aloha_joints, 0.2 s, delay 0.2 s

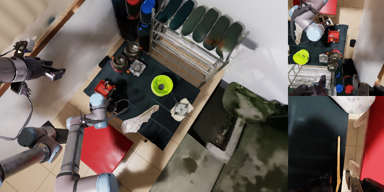R joints -33 -120 -97 -54 90 -49, 455 145 29, 0 0 -100, -96 -28 0, 32. L joints -77 -75 -70 -98 91 -1, 439 270 612, 45 12 -88, -26 97 0, 60. Camera 508 -178 1299, 15 16 -98, 72 -69 0
[-1.348, -1.309, -1.214, -1.714, 1.593, -0.024, 0.68, -0.580, -2.091, -1.690, -0.934, 1.565, -0.854, 0.36]

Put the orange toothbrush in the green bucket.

[-1.348, -1.309, -1.214, -1.714, 1.593, -0.024, 0.69, -0.582, -2.102, -1.695, -0.921, 1.565, -0.853, 0.36]
